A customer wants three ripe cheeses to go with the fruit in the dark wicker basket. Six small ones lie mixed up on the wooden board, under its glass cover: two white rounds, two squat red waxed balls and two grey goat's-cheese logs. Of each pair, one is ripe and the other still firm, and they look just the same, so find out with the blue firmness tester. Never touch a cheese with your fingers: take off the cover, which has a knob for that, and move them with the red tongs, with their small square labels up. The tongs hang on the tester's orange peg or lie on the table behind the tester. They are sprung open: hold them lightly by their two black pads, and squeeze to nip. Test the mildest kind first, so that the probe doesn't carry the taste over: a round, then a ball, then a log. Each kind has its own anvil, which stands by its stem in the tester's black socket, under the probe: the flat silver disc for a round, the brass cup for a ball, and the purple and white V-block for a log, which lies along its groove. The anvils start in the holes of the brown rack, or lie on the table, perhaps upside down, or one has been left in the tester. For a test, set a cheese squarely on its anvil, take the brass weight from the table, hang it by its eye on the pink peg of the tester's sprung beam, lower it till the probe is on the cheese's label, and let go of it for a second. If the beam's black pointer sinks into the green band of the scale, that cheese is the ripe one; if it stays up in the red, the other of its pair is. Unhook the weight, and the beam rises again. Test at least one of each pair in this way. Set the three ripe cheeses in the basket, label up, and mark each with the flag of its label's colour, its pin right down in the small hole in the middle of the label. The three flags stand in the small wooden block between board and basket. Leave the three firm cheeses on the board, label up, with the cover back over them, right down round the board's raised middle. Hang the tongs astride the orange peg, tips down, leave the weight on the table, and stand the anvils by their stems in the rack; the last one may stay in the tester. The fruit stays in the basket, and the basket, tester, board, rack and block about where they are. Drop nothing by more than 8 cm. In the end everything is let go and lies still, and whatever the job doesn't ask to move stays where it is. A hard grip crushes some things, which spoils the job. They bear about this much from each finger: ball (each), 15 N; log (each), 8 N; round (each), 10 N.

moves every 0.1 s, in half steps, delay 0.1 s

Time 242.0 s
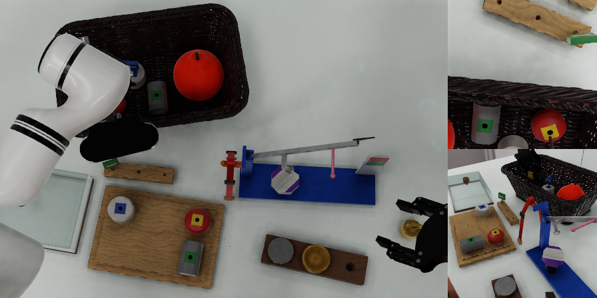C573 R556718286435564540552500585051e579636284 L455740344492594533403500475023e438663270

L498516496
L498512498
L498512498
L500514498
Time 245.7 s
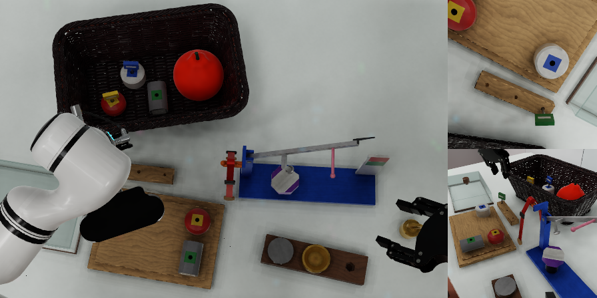C573 R556718286435564540552500585051e579636284 L455732317489594531406500467035e432672255

L500516498e488496499
L500514498e486492503
L496512500
L498514498498498498500
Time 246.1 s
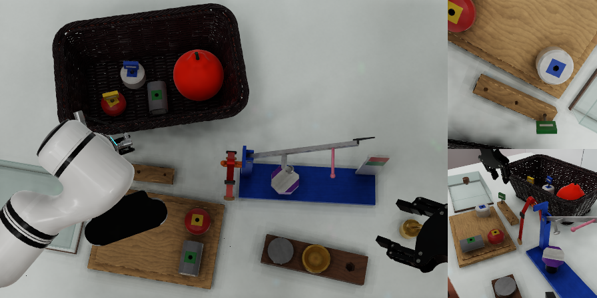C573 R556718286435564540552500585051e579636284 L455735316489594531406500466035e431672254

L498512498
L500506500
hold
hold
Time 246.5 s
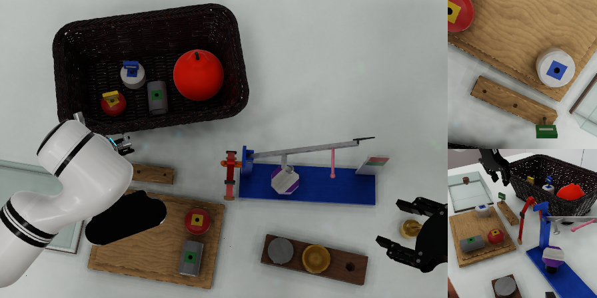C573 R556718286435564540552500585051e579636284 L455737316489595530406500465035e431673254

hold
L504524496496498498500
L505546491492496497500
L502552498494498499500
L499550508
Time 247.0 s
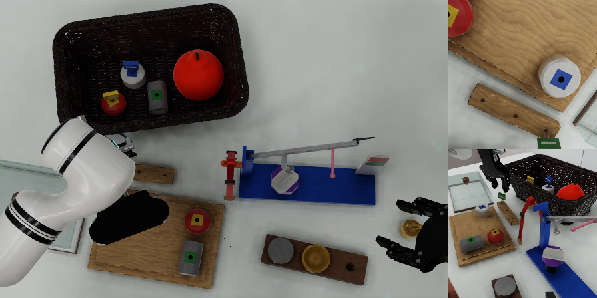C573 R556718286435564540552500585051e579636284 L455743316489596527407500464035e432673253

L499530508
L498516504
L499516506e491492507
L498510504500500500465e491492507
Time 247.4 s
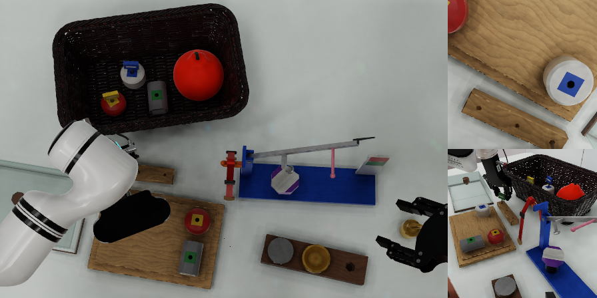C573 R556718286435564540552500585051e579636284 L455750317490596526407500463035e433674253

L496500504500500500465
L500498504502500500477
L500498504502500500477
L500498502500500500477
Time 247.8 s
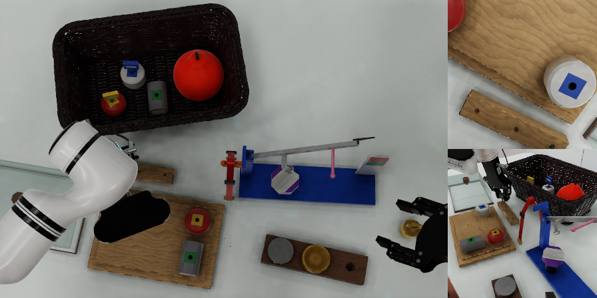C573 R556718286435564540552500585051e579636284 L455750317490596527407500463024e432673253

L498494502
L496488502
L498482502
L498478502
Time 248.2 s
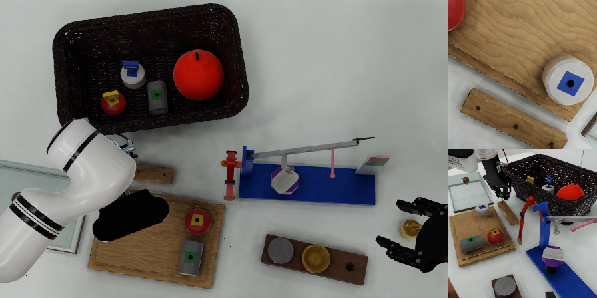C573 R556718286435564540552500585051e579636284 L455749317490596526407500463024e431673254

L500464502
L500452502
L500468502
L500490502
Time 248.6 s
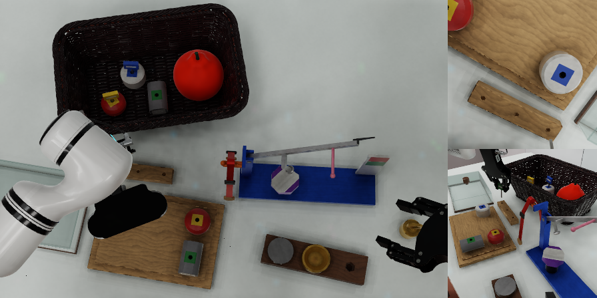C573 R556718286435564540552500585051e579636284 L455742317490596526407500464024e430671255

hold
hold
L521462486502502500490
L539424472502504502490
L552410475502506502490
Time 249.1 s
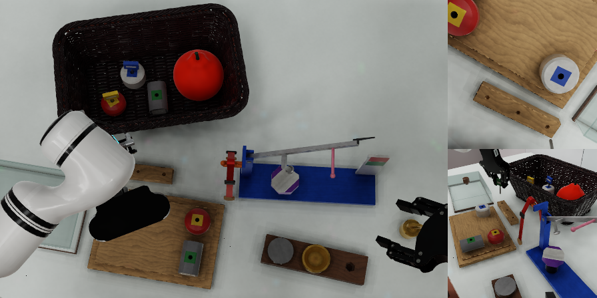C573 R556718286435564540552500585051e579636284 L457736315489596527407500464024e431671257

L556412478504506500490
L554432498504508500490
L550456517502508500490
L546474538
